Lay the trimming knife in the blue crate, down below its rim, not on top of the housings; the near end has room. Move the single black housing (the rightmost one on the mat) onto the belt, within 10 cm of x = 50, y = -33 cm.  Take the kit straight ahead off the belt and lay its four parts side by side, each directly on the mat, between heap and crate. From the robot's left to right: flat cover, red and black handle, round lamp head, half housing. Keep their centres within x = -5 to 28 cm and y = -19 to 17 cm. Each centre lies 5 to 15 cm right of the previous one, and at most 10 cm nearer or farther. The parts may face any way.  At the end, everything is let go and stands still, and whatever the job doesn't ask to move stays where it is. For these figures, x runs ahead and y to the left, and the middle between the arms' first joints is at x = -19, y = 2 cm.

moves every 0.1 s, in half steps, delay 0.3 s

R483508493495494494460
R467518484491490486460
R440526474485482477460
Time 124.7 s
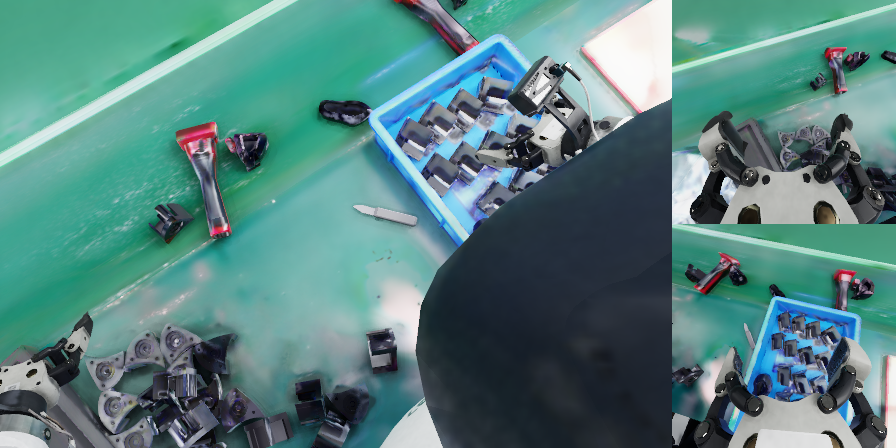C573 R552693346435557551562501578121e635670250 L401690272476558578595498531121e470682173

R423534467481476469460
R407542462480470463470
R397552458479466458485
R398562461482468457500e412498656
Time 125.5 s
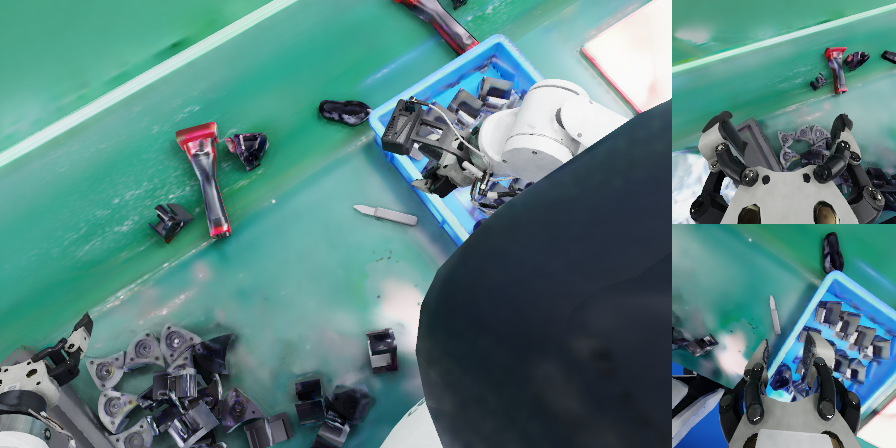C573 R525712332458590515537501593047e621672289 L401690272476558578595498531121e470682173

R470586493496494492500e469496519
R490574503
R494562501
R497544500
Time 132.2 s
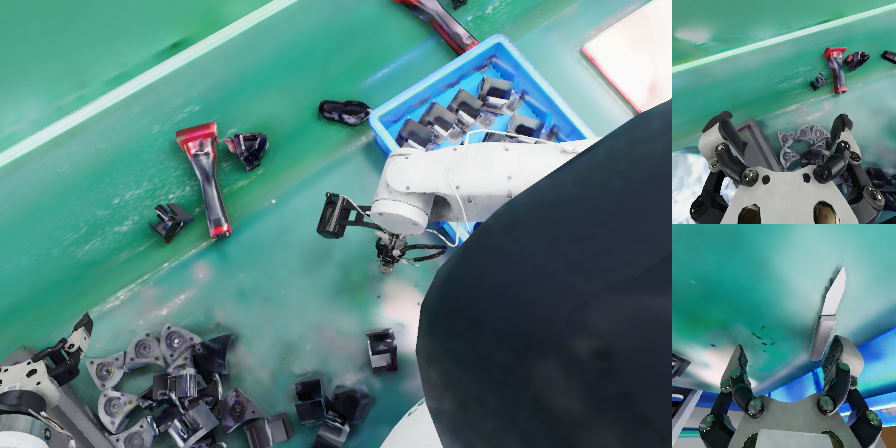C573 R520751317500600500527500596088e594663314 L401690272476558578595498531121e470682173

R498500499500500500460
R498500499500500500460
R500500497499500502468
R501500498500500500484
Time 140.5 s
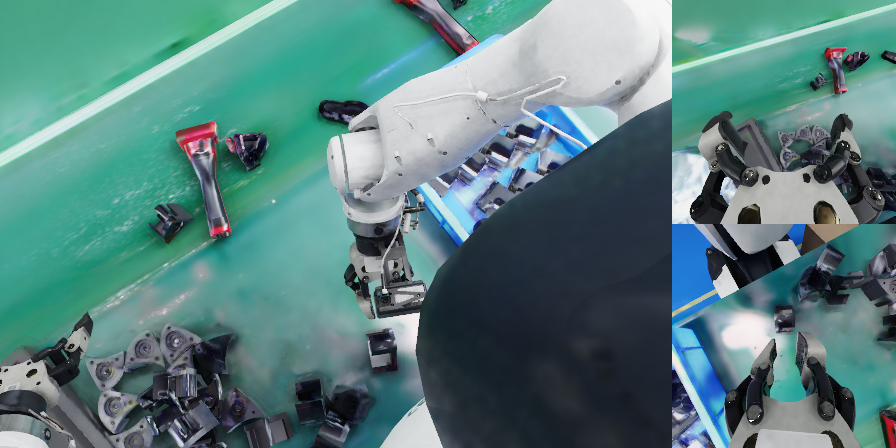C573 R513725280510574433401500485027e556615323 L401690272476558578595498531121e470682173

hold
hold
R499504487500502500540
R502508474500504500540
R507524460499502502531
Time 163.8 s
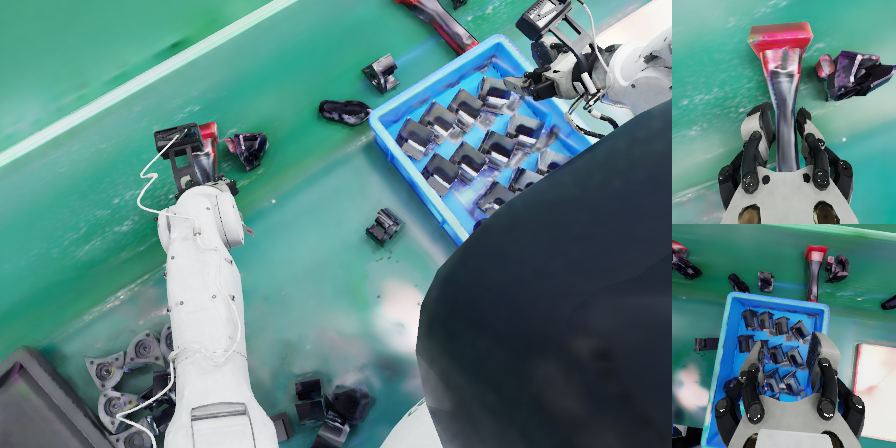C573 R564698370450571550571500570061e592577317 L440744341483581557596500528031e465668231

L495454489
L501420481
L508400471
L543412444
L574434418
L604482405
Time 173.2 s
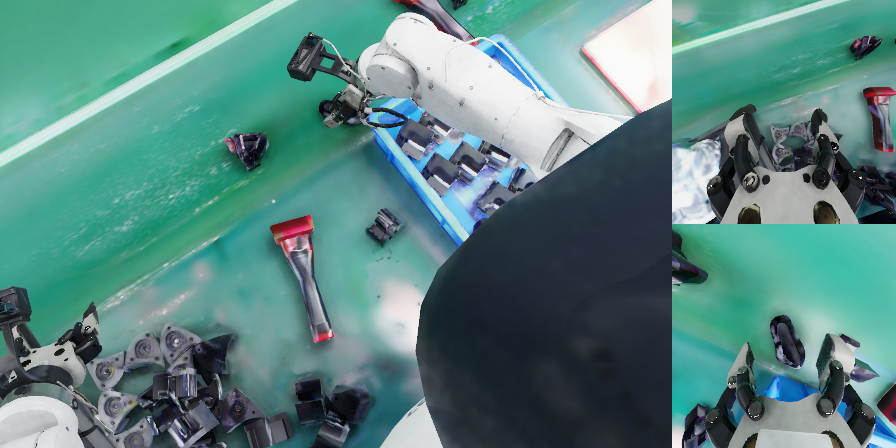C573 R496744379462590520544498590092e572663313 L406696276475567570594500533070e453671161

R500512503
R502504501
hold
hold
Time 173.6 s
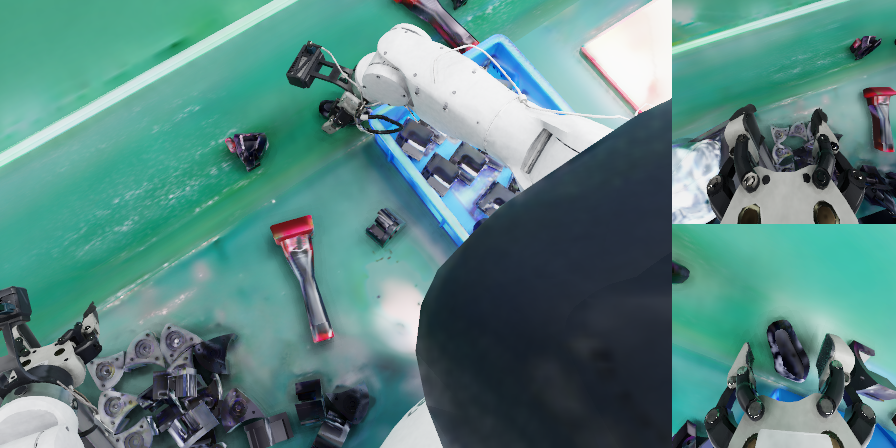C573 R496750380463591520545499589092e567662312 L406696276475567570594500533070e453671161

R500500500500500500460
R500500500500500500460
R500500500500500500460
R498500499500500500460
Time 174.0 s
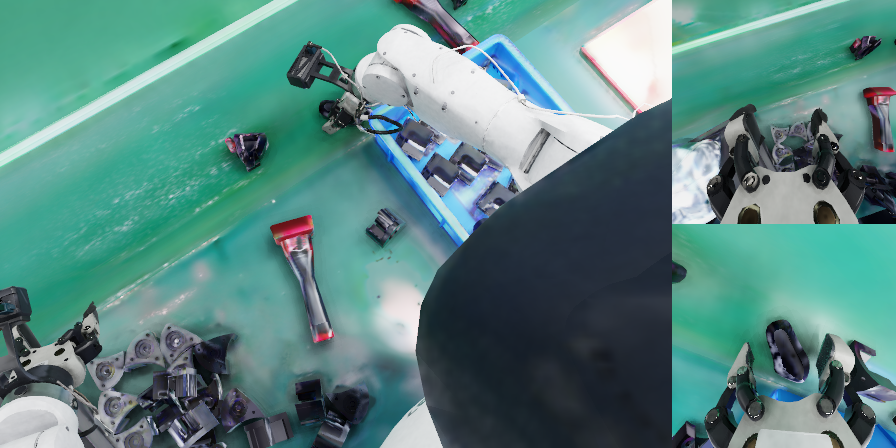C573 R496750380463591520545499589079e566661312 L406696276475567570594500533070e453671161

R498500499500500500460
R500500500500500500460
R500500500500500500460
hold
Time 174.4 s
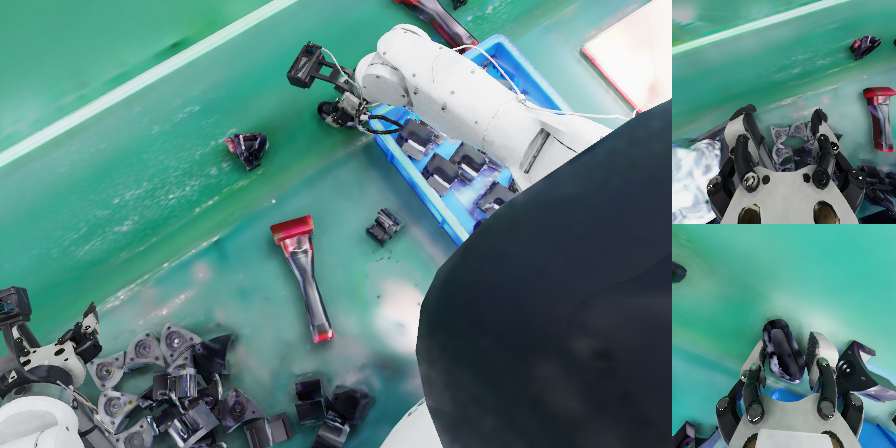C573 R496750380463591520545498589056e566661312 L406696276475567570594500533070e453671161

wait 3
R499476502
R498454506
R497418515
R498396516
R484376491
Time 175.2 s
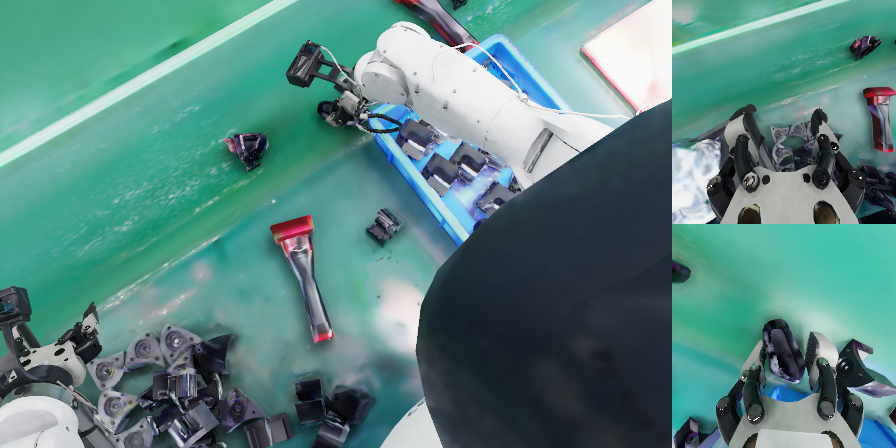C573 R495747380463591520545498590056e568661313 L406696276475567570594500533070e453671161

R474368464503496502490
R461400417502490504490
R459432389502490501490
R457470365500490500490
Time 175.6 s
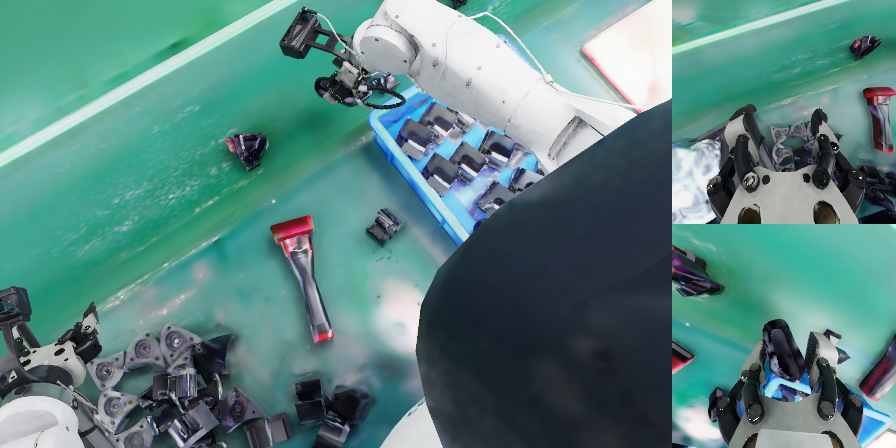C573 R493723378463591520544498590056e576661315 L406696276475567570594500533070e453671161

R454486363500490500490
R457504358498490499490e503518485
R456510357499488502490e498512489
R459516359502488501490
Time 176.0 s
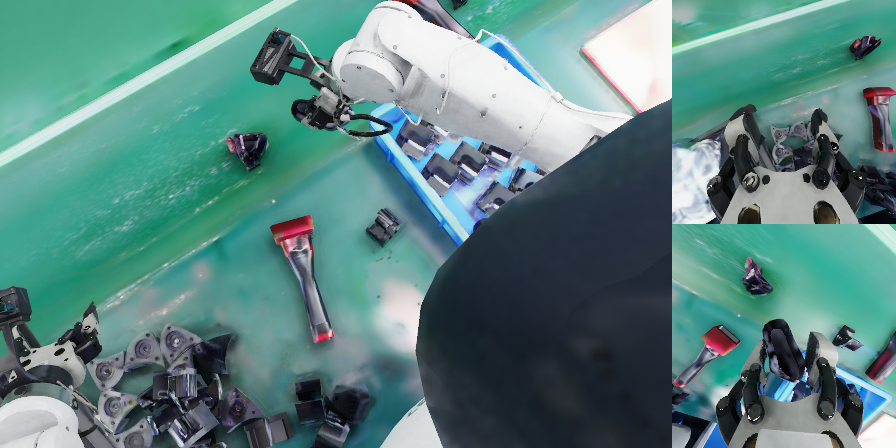C573 R484713354462591519540498592056e580664313 L406696276475567570594500533070e453671161

R456518360500490500490
R454524356498490499490
R455530361500490500490e459512478
R456548367498490499490e459512475
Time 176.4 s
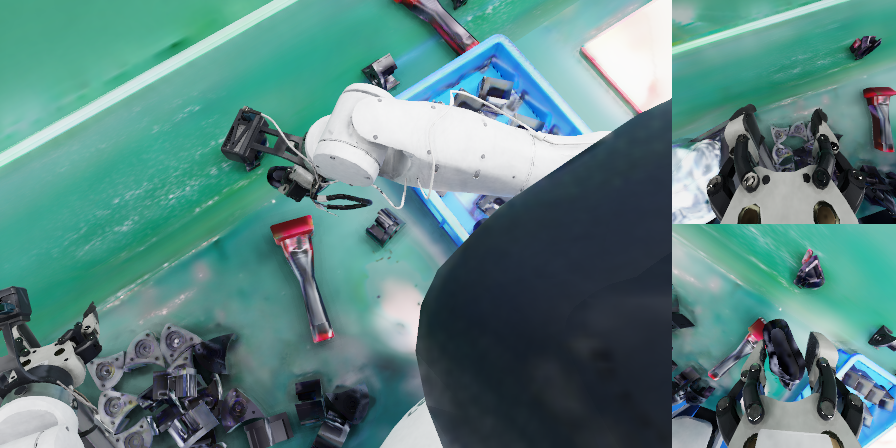C573 R475716326461590516534498594056e577668309 L406696276475567570594500533070e453671161

R454558376500488500490
R461578407500492500490
R469594431
R482594467
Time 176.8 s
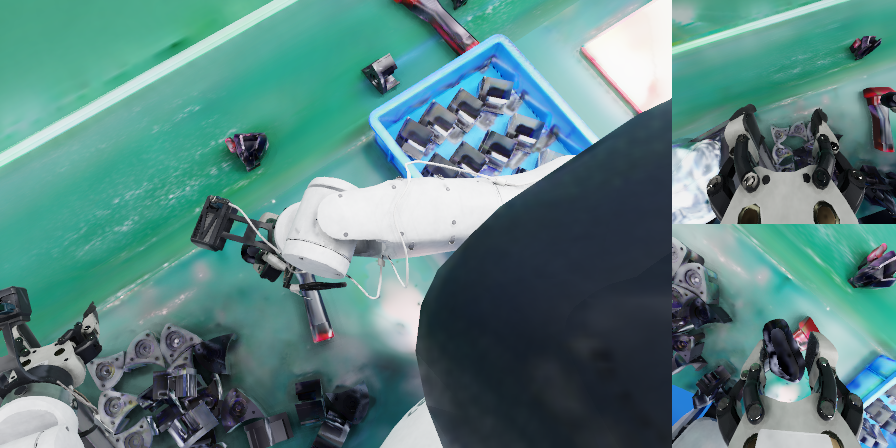C573 R465724300459590514528498596056e569672302 L406696276475567570594500533070e453671161

R489584487
R496564502
R497548500
R498530499
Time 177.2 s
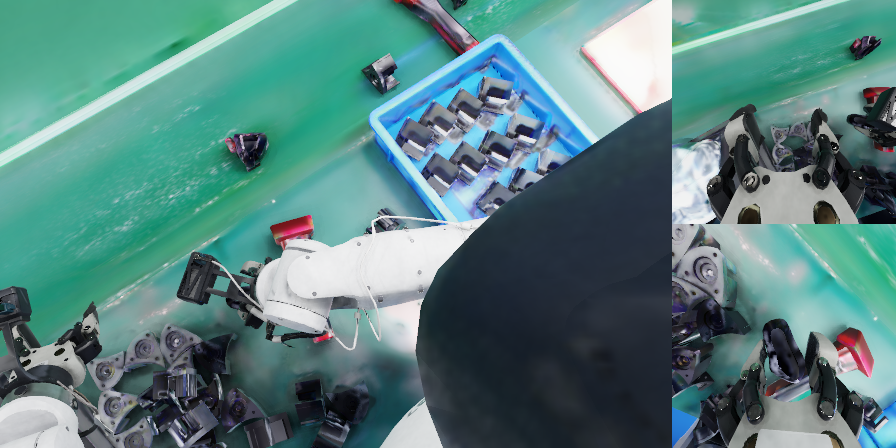C573 R460741291458590513526498596056e563676294 L406696276475567570594500533070e453671161

R500524500
R500514500
R501506498
hold
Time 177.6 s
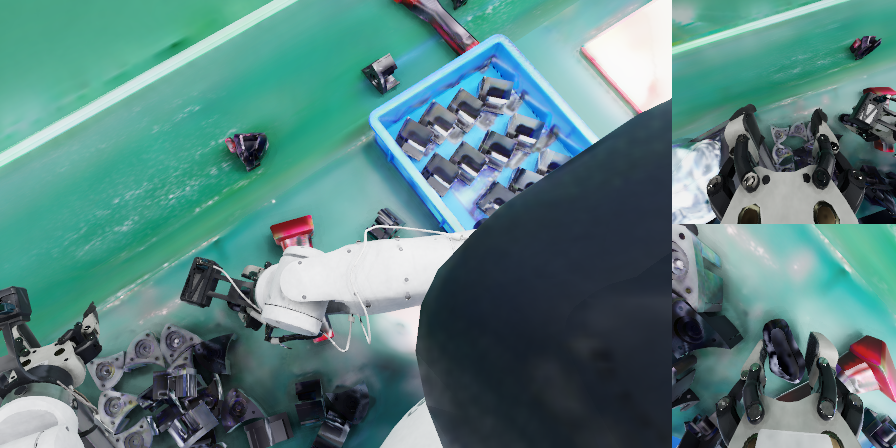C573 R459748291459590513527498596056e562677291 L406696276475567570594500533070e453671161

hold
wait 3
R500500500500500500536
R500498500500500500536
R500498500500500500531
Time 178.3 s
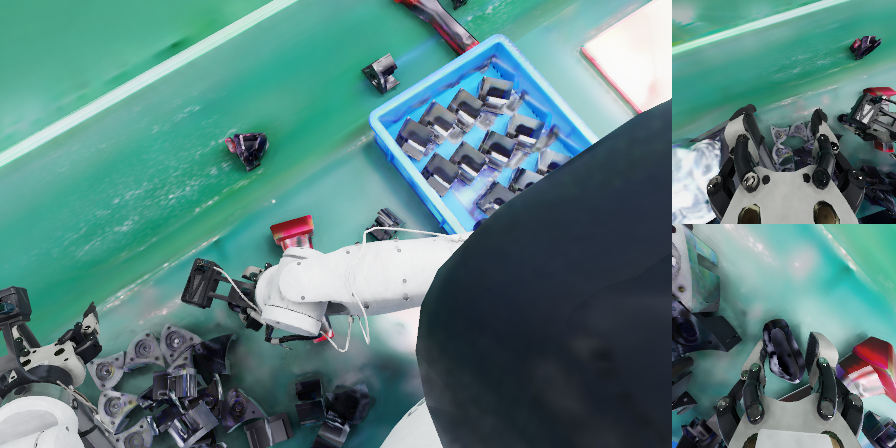C573 R459749291459590513527498596056e561677291 L406696276475567570594500533070e453671161

R500498500500500500511
R506480499
R508460499
R507432510
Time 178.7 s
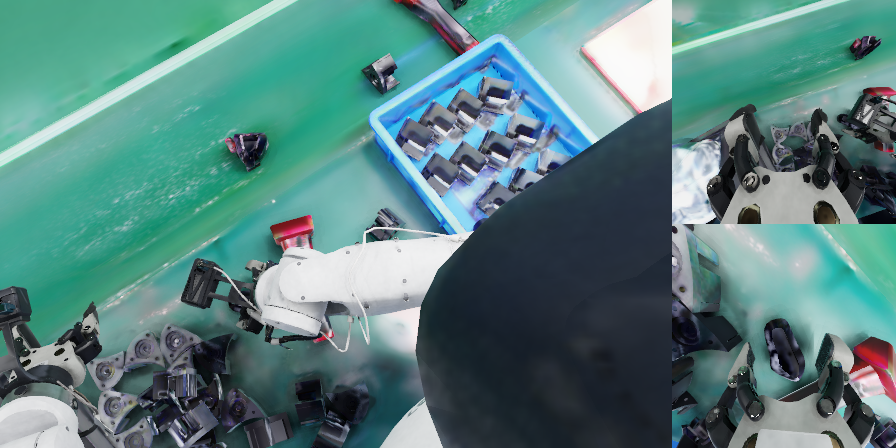C573 R459749291459590513527498596091e562677292 L406696276475567570594500533070e453671161

R509414521502504504500
R506412564505514511500
R504424597505520514500
R503448626505524514500
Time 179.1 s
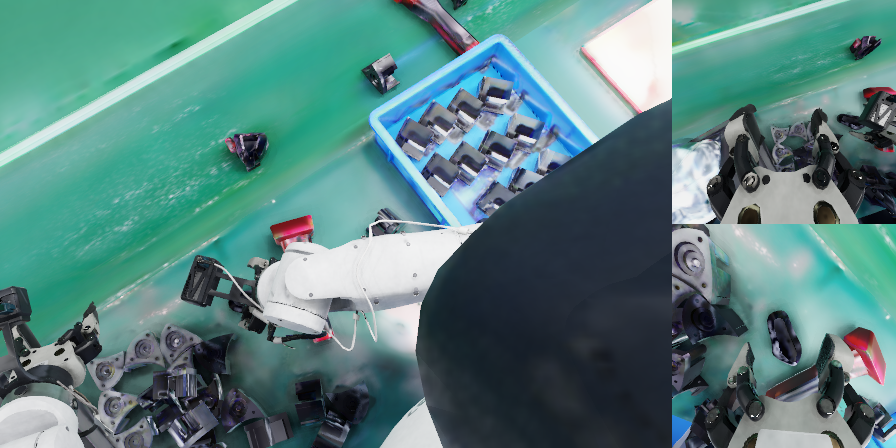C573 R461737292460591513528499596091e564676295 L406696276475567570594500533070e453671161

R498464632505526516500
R499482638507528515500
R499490638508528513500
R500496633508528513500
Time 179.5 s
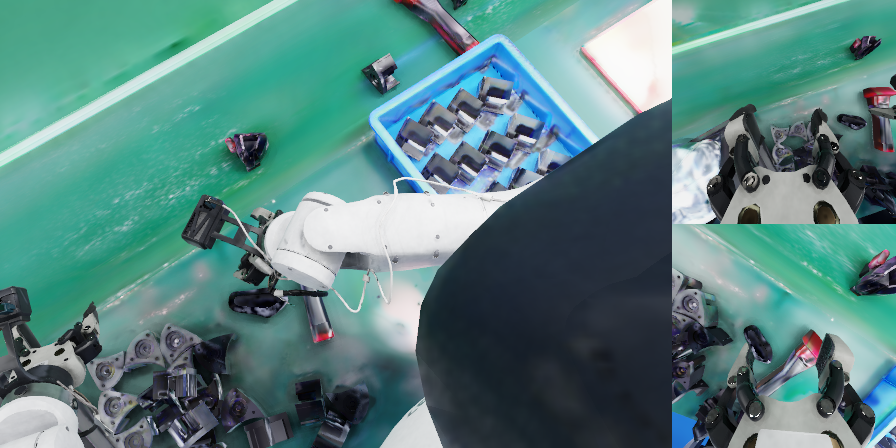C573 R461725314453585523542500591091e569673301 L406696276475567570594500533070e453671161

R498498629508526513500
R498504612507522510500
R497504596507520507500
R496510574505516506500
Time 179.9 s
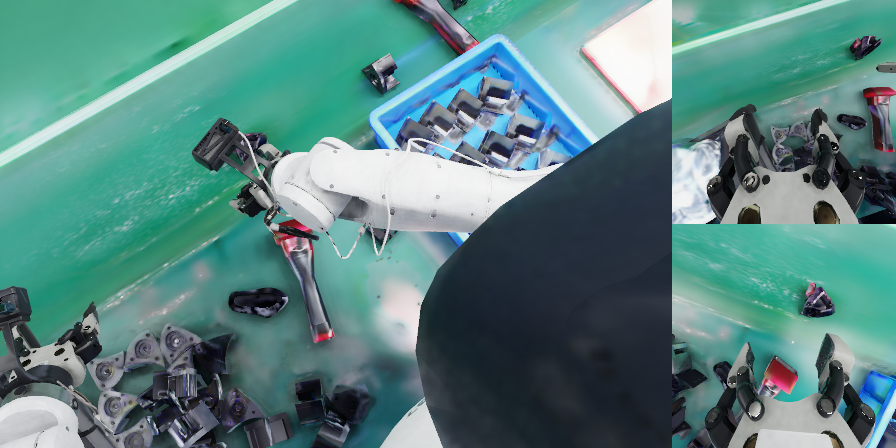C573 R461724340450579536559500581091e569672303 L406696276475567570594500533070e453671161

R494514560504512505500
R494522535502506501500
R495522516
R496512505
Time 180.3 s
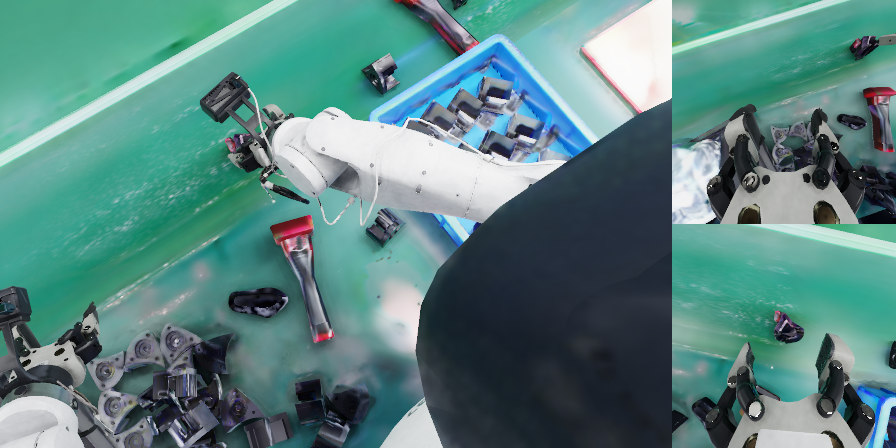C573 R460726356451574545568500574091e565671303 L406696276475567570594500533070e453671161

R498502503
R498498503
hold
hold
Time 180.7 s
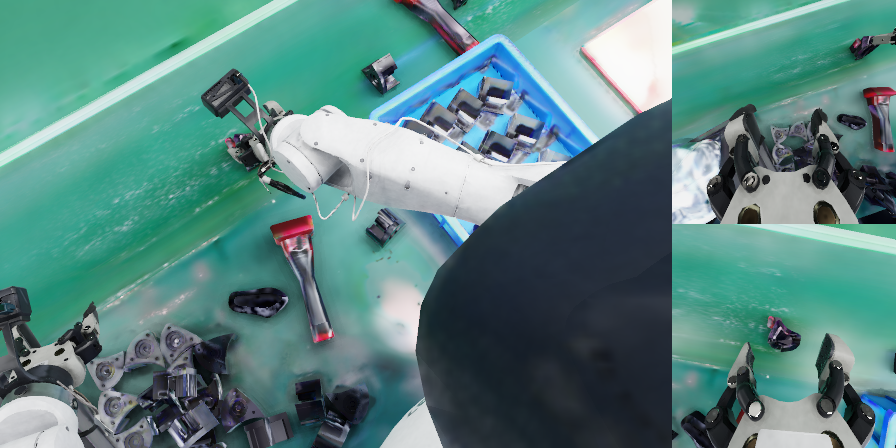C573 R459729358451574546568500573091e563670302 L406696276475567570594500533070e453671161

hold
R498510503500500500505
R494522505500500500505
R493540507
R489548509
R490554510
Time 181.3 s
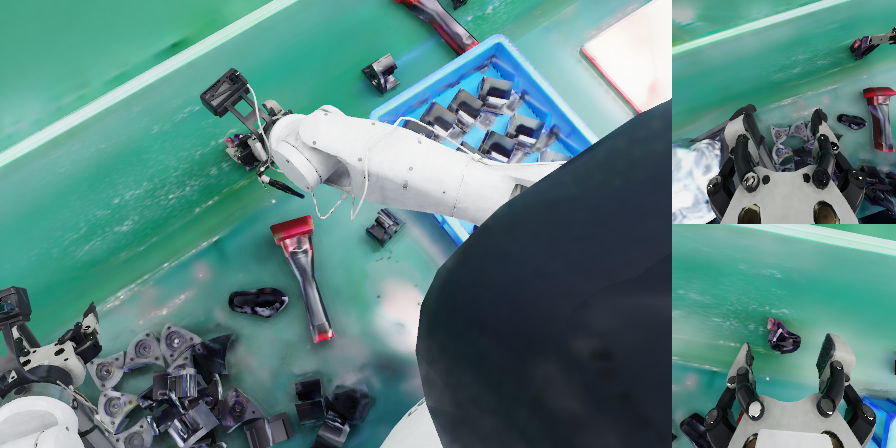C573 R458731359451574546568500573095e560670301 L406696276475567570594500533070e453671161

R492552511
R496540509
R498528506
R498512503
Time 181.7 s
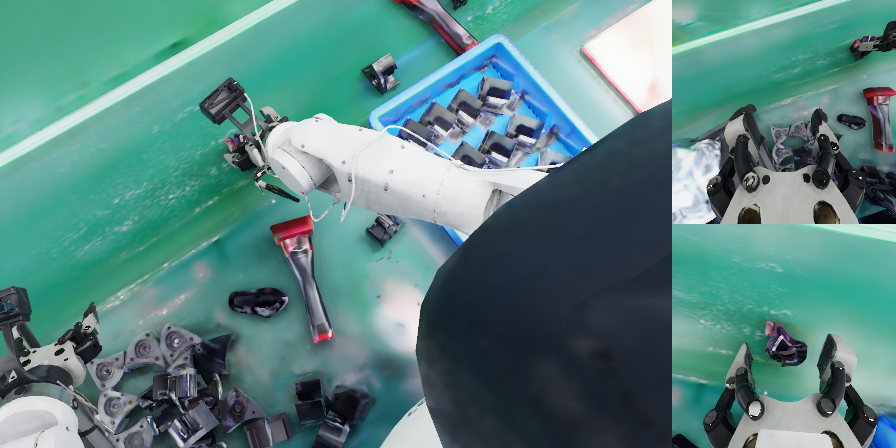C573 R455741361451574546568500573095e554668299 L406696276475567570594500533070e453671161

hold
hold
hold
hold
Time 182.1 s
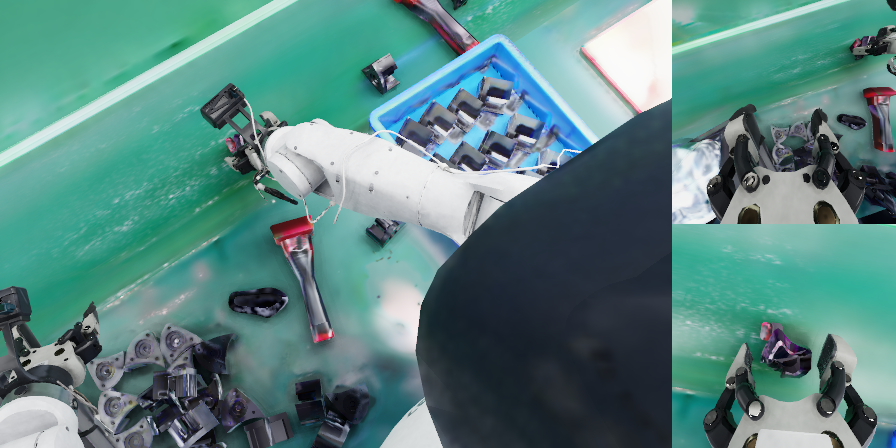C573 R455745361451574546568500573095e549666297 L406696276475567570594500533070e453671161

R500500500500500500460
R500500500500500500460
R500500500500500500460
R500500500500500500460
R500500500500500500460
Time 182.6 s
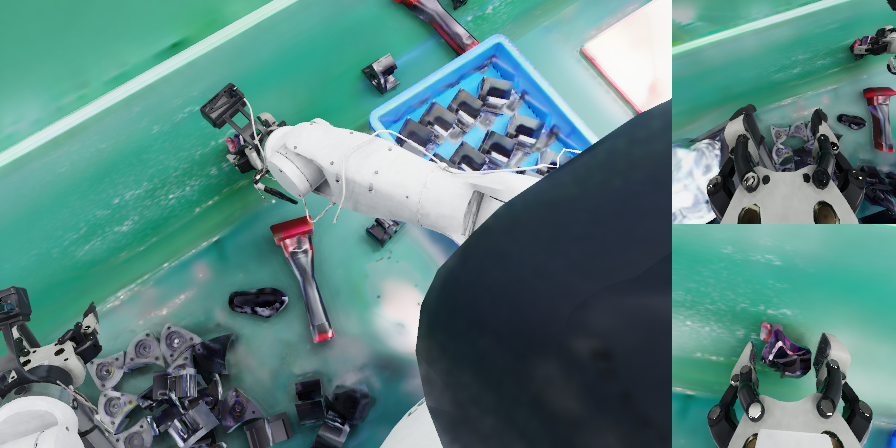C573 R455745362451574546568500573068e549666297 L406696276475567570594500533070e453671161

R500500500500500500460
hold
hold
hold
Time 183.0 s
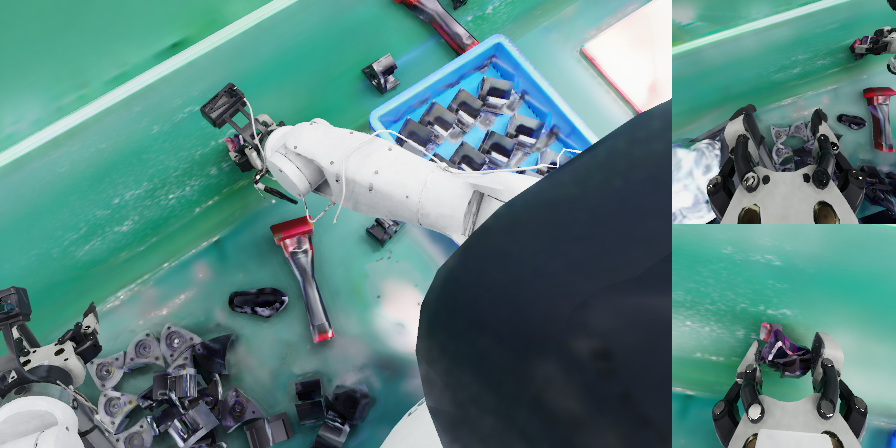C573 R455745362451574546568500573068e552667298 L406696276475567570594500533070e453671161

hold
R505480496
R510458490
R528444468502484501490
R547442445502470501490
R572452424502456501490
R584458408500444500490
R593466399500438500490
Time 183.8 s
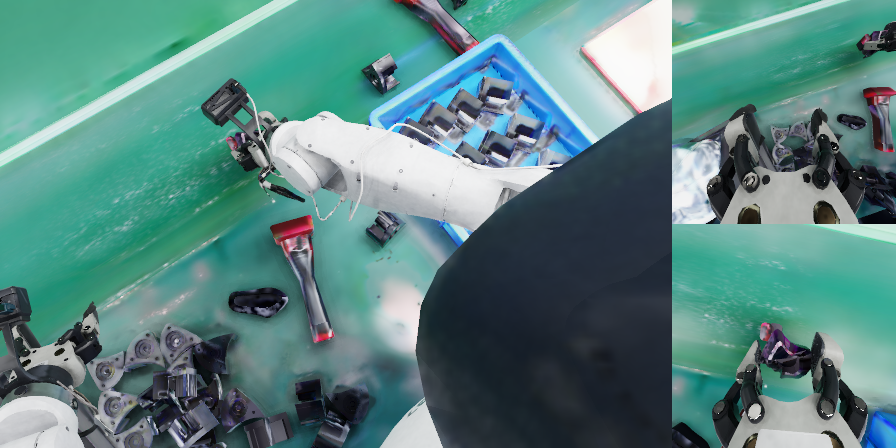C573 R459736357448574542563500577068e563670301 L406696276475567570594500533070e453671161

R594470400502438501490
R597480397501436498490
R597484397501436498490
R591498398501436498490
